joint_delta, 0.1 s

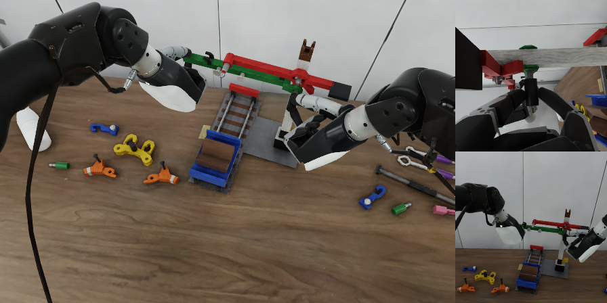R joints -98 -45 115 19 -149 25 -43, 560 -116 226, 66 75 -7, -7 -3 -100, 14, tips -7 139 176, -5 173 171, -12 129 110, -34 125 105, -51 127 109. L joints -102 25 -128 44 116 4 53, 649 90 227, 98 -14 -16, -16 0 -99, 12, tips 50 142 167, 47 175 162, 41 132 105, 62 128 97, 78 128 96. Camera 170 -50 759, 46 6 -88, 12 -99 -1

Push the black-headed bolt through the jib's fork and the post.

R500500500502500502500486t500499500i500500500 L502500500511502507510488t500500500
